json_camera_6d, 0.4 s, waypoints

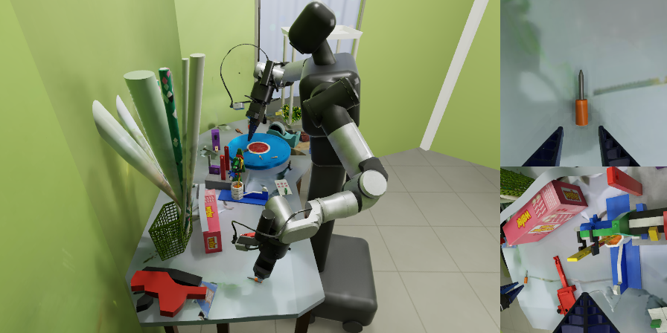R -5 -115 1252, -35 93 7, 23 1 97, 0. L 36 357 975, -23 74 63, 39 -52 76, 33. Camera 886, 0 -82 -57
{"right": {"position": [-0.005, -0.115, 1.252], "rotation": [-0.909, -0.357, 0.214, 0.227, 0.007, 0.974], "gripper": 0.000}, "left": {"position": [0.036, 0.357, 0.975], "rotation": [-0.893, -0.420, 0.165, 0.386, -0.524, 0.759], "gripper": 0.033}}

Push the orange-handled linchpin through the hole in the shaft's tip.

{"right": {"position": [-0.005, -0.115, 1.252], "rotation": [-0.909, -0.357, 0.214, 0.227, 0.006, 0.974], "gripper": 0.000}, "left": {"position": [0.032, 0.375, 0.990], "rotation": [-0.891, -0.422, 0.167, 0.390, -0.522, 0.759], "gripper": 0.034}}
